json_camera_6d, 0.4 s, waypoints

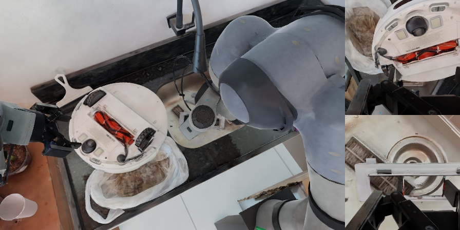R 128 29 984, 11 7 99, 99 10 -12, 63. L -274 49 620, 42 18 89, -49 -78 39, 88. Camera 947, 0 -43 -90
{"right": {"position": [0.128, 0.029, 0.984], "rotation": [0.111, -0.992, 0.053, 0.987, 0.105, -0.119], "gripper": 0.063}, "left": {"position": [-0.274, 0.049, 0.620], "rotation": [-0.768, 0.595, 0.239, -0.486, -0.783, 0.387], "gripper": 0.088}}

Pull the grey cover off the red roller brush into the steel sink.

{"right": {"position": [0.128, 0.038, 0.986], "rotation": [0.102, -0.990, 0.094, 0.988, 0.090, -0.123], "gripper": 0.024}, "left": {"position": [-0.274, 0.049, 0.620], "rotation": [-0.767, 0.596, 0.238, -0.488, -0.782, 0.388], "gripper": 0.088}}
